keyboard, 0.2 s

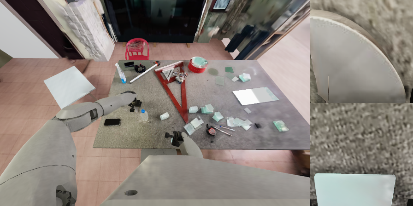R 188 870 83, -3 100 1, 28 0 96, 75. L -205 868 425, 0 100 -1, -99 0 13, 85. Base. Camera 884, 0 88 47, 100 0 0

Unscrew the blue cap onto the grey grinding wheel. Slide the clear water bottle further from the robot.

R> a1 r1 s2 z2 L> a1 r1 j1
